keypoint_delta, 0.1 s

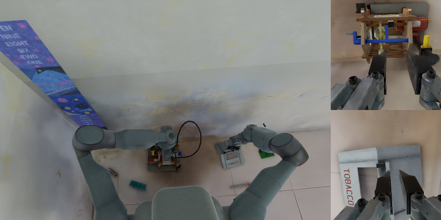R 414 1446 370, -24 97 -4, -23 -2 97, 12. L -2 1252 292, 0 100 1, -100 0 -2, 22. Camera 1572, -1 91 41, 100 1 0

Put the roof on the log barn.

R521506504500500501501500492 L500500500504500500495500500
